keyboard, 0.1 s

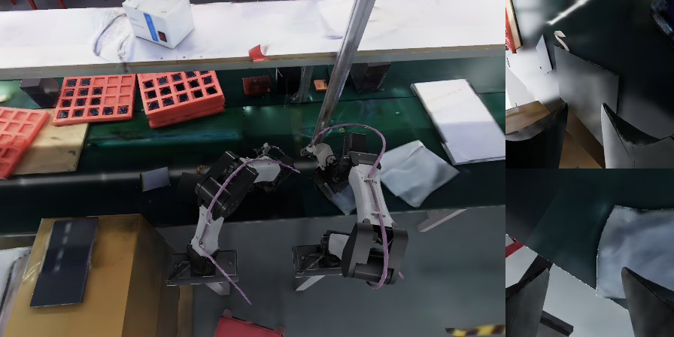R 240 846 396, -29 91 31, 75 1 66, 72. L -93 893 454, -70 51 51, 52 84 -14, 32. Camera 943, -1 87 49, 100 1 0

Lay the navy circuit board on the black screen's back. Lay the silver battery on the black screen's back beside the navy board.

L> d1 f2
